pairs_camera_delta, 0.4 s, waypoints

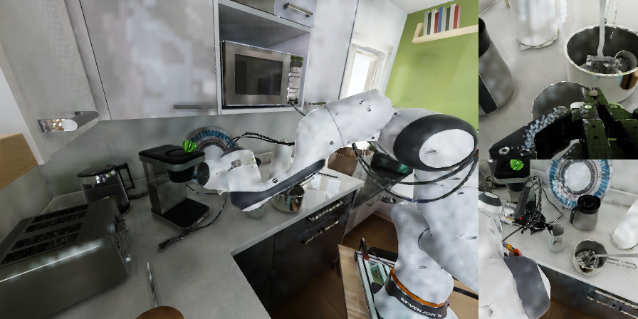R 85 106 747, 56 19 81, 74 33 -59, 6. Camera 564, 0 -94 -35

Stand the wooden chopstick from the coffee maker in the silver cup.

position x=+0 y=+2 z=+1 rotation rx=+0.2 ry=+0.2 rz=+0.3 grip=-6
